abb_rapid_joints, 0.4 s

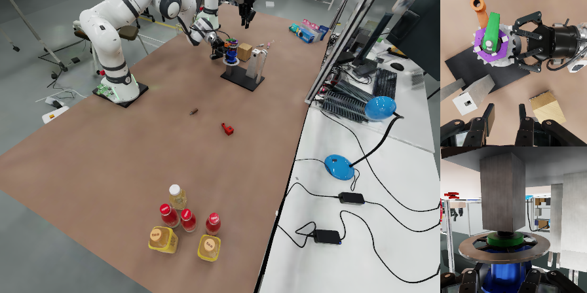R joints 65 63 15 -76 -87 71 -39, 428 -17 140, 84 -54 1, 54 84 -1, 51. L joints -33 18 -16 -94 9 111 74, 461 70 297, 3 3 -100, -83 56 -1, 35. Camera 834 -1081 767, -20 53 -83, 89 44 6
T_ROB_R: MoveAbsJ [64.9,62.6,14.6,-76.1,-87.4,70.7,-39.3], vmax, fine, tool0;
T_ROB_R: g_MoveTo 50.6;
T_ROB_L: MoveAbsJ [-32.8,18.5,-16.1,-94.0,8.5,111.4,73.9], vmax, fine, tool0;
T_ROB_L: g_MoveTo 35.3;

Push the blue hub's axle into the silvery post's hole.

T_ROB_R: MoveAbsJ [63.6,59.5,15.1,-79.7,-87.5,72.7,-38.5], vmax, fine, tool0;
T_ROB_R: g_MoveTo 51.3;
T_ROB_L: MoveAbsJ [-28.9,9.8,-13.8,-105.5,4.4,115.3,71.7], vmax, fine, tool0;
T_ROB_L: g_MoveTo 34.8;
